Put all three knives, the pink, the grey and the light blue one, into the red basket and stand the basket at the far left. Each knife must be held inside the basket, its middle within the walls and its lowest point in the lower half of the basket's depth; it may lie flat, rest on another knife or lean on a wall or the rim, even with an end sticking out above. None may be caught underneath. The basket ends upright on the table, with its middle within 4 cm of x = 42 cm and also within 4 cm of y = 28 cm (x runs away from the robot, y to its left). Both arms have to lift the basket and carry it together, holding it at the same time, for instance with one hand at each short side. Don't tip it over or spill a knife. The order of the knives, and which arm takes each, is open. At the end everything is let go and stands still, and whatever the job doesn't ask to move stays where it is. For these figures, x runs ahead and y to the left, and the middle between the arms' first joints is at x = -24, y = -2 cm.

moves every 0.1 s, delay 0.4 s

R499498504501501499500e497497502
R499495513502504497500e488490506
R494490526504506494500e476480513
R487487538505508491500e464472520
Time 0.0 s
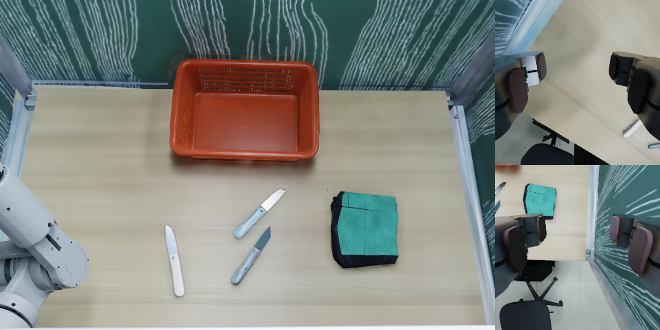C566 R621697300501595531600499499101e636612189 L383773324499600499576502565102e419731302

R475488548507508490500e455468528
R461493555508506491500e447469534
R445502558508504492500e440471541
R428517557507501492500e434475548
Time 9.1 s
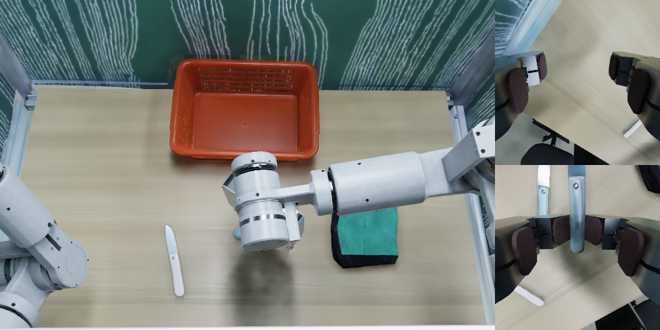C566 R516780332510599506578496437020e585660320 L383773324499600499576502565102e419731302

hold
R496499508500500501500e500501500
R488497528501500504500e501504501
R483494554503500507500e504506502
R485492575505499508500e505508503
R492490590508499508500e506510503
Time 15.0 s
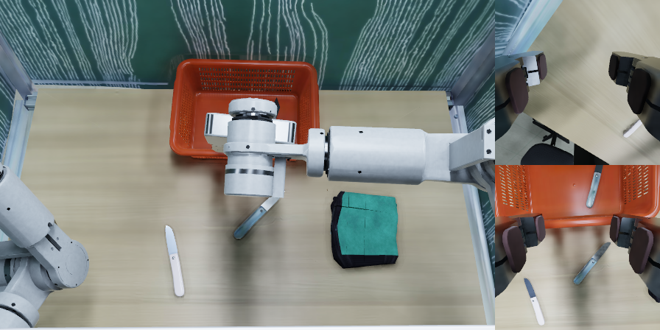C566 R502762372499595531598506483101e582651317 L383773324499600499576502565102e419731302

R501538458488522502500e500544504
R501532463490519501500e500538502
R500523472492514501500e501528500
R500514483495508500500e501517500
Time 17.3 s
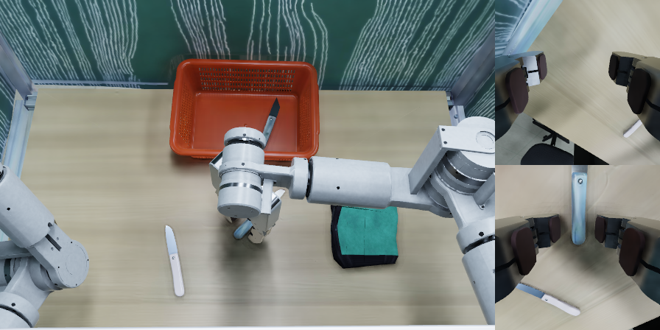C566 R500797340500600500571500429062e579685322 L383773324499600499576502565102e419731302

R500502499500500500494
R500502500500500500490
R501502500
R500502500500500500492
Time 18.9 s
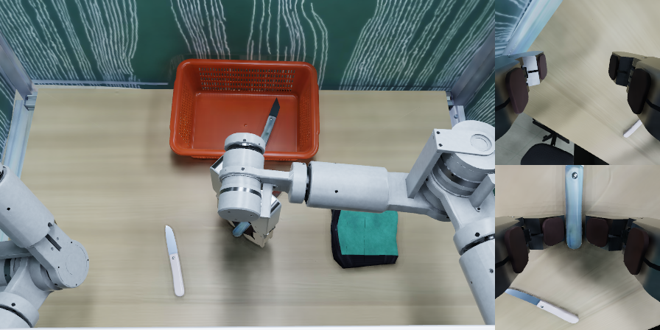C566 R500801340500600499571499430018e579689321 L383773324499600499576502565102e419731302

hold
hold
hold
hold
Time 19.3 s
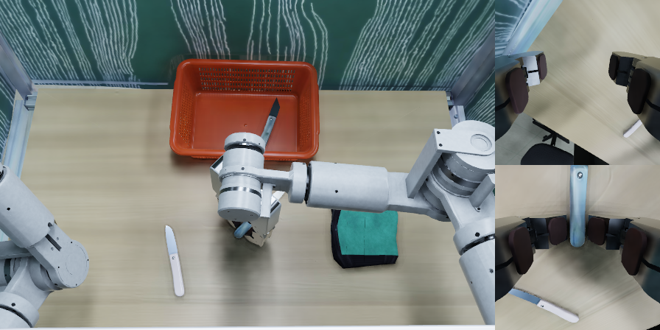C566 R500801340500600499571500430023e579689321 L383773324499600499576502565102e419731302

hold
R499497503500502500500e500498500
R496486512501509502500e500491501
R492471522502517503500e501482501
R489457531502523505500e499474501
R486447535501527506500e500469500
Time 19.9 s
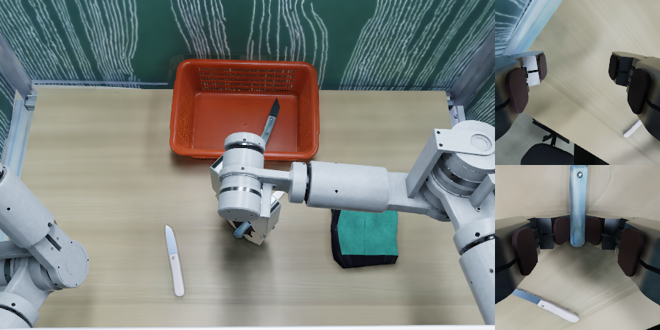C566 R500801340500600499571500430021e579689321 L383773324499600499576502565102e419731302

R485439536501530507500e498466499
R484434534501531509500e501464498
R482432529500530510500e501464496
R484435525499527509500e499467495
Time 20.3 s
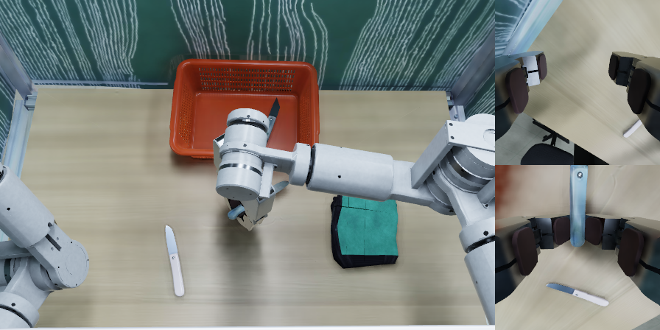C566 R497791347496600501553503416021e579683322 L383773324499600499576502565102e419731302

R486443519499522508500e499472495
R489455512499517507500e501478495
R493473506499510505500e501487497
R498490503500503502500e500495499
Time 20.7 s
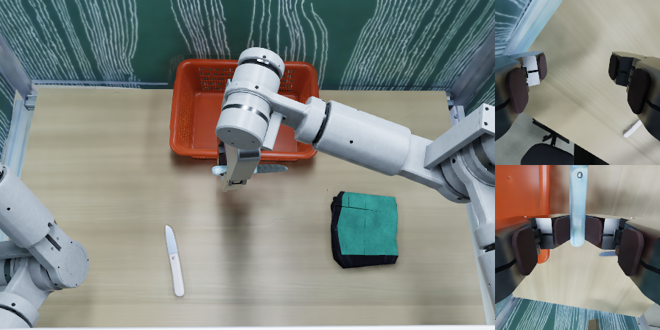C566 R490764361485599506509507401021e579668321 L383773324499600499576502565102e419731302

R500498501
hold
hold
hold
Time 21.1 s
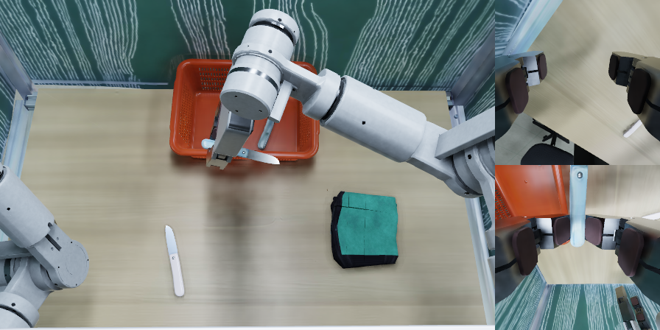C566 R485745367477597509483505402021e579659319 L383773324499600499576502565102e419731302

R501510513502499500500e500506501
R505536545507496500500e505524506
R515567576514492499500e512544510
R526588587518488497500e518558510
R534594579519484494500e520561506
R529580558516484492500e515552501
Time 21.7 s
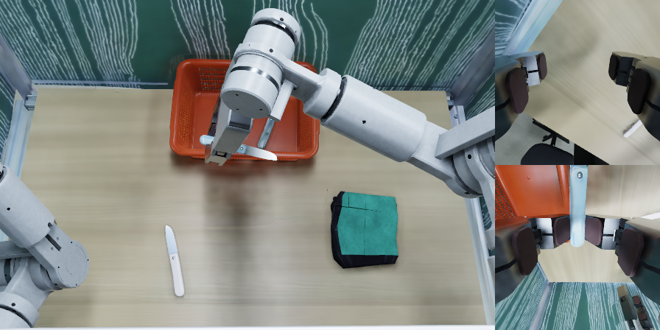C566 R485748373476596512485508402021e580662320 L383773324499600499576502565102e419731302

R518552530510489494500e508533499
R508523509504496498500e505514499
R502505500
hold
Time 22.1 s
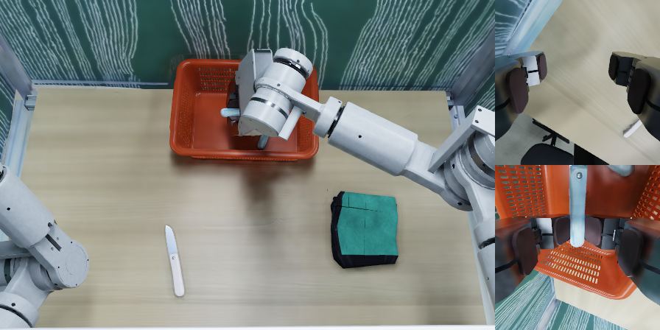C566 R493777405476592531502532405021e585681323 L383773324499600499576502565102e419731302

hold
hold
R500499500500500500517
R500498500500500500517
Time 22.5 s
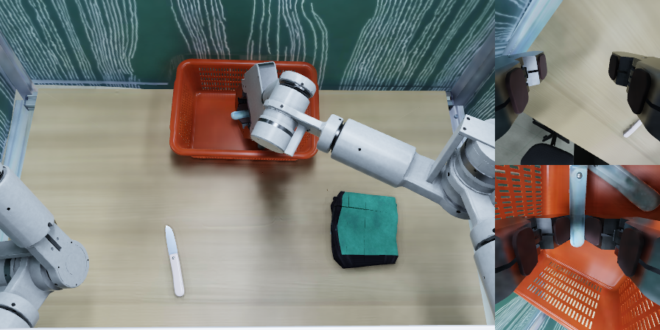C566 R499792412478590537513540409021e588690322 L383773324499600499576502565102e419731302

R500494501500500500524
R500491500500500500527
R500489500500500500540
R500489501500500500540
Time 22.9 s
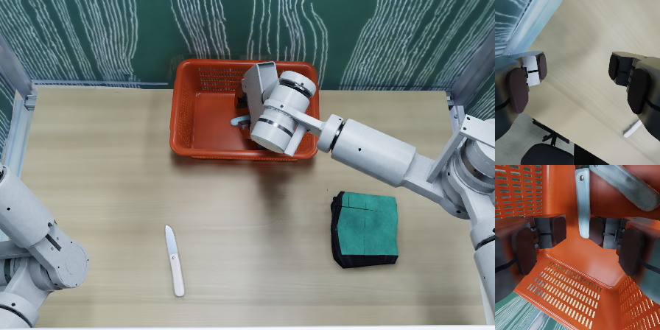C566 R499792412478590537513540409033e588689322 L383773324499600499576502565102e419731302

R500487501500500500522
R500486500500500500508
R499485500
R499486500
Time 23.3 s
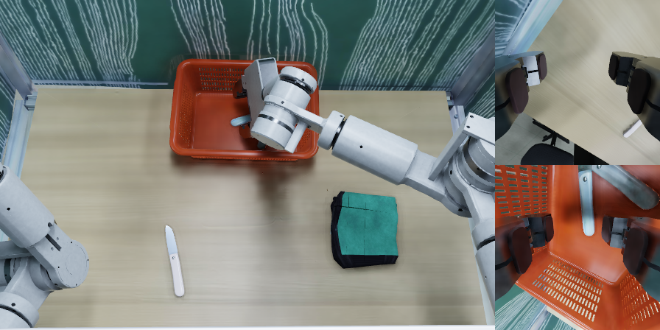C566 R499789412478590537513540409081e588688323 L383773324499600499576502565102e419731302

R500491501
R500497501
hold
hold
